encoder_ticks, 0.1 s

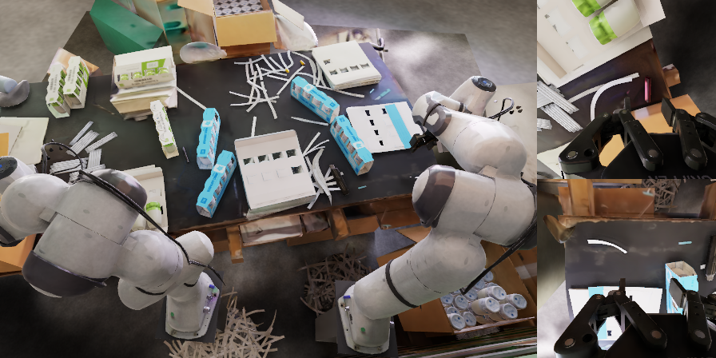R joints 23 2 -44 -123 6 128 -41, 525 -494 243, 8 2 -100, -26 97 0, 62. L joints 41 -11 28 -146 15 150 -22, 177 775 203, 5 24 -97, -98 20 0, 46. Camera -172 43 1151, 50 2 -87, 7 -100 2
2305,2070,1549,650,2116,3501,1584,62,2514,1927,2371,388,2216,3754,1801,46

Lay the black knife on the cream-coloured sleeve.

2328,2044,1585,609,2083,3524,1649,62,2501,2009,2402,420,2158,3798,1851,46
